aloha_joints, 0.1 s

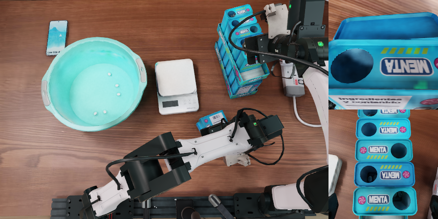R joints 3 91 86 -48 -8 -11, 418 -211 239, 57 16 -80, 27 -96 0, 88. L joints -69 128 98 -61 -25 92, 226 -114 59, 39 15 -91, -35 94 1, 88. Camera 25 43 903, 30 1 -95, -1 -100 -2
[-1.196, 2.233, 1.712, -1.063, -0.438, 1.605, 1.00, 0.048, 1.595, 1.499, -0.842, -0.144, -0.193, 0.99]

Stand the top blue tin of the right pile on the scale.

[-1.196, 2.238, 1.703, -1.059, -0.438, 1.605, 1.00, 0.048, 1.595, 1.499, -0.842, -0.144, -0.193, 1.00]
